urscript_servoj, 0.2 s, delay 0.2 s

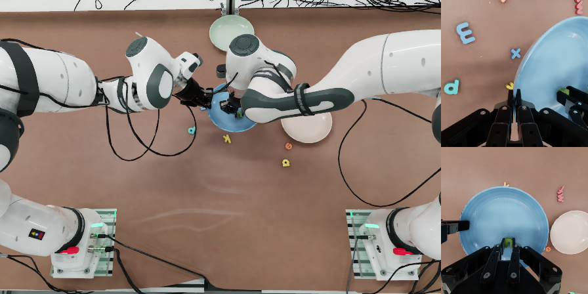R joints 21 29 35 -106 -20 128 55, 385 -21 150, 0 0 -100, 16 -99 0, 22. L joints -17 14 -26 -131 -39 156 -8, 412 88 156, -1 -46 -89, -1 -89 46, 5. Camera -50 26 1044, 33 2 -94, 0 -100 -2
servoj([0.3646, 0.5122, 0.6026, -1.8420, -0.3515, 2.2285, 0.9633]) # right
rq_move(193) # right
servoj([-0.2955, 0.2371, -0.4538, -2.2793, -0.6840, 2.7234, -0.1315]) # left
rq_move(239) # left

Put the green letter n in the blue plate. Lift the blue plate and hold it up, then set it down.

servoj([0.3589, 0.5023, 0.6058, -1.8519, -0.3468, 2.2278, 0.9601]) # right
rq_move(142) # right
rq_move(254) # left
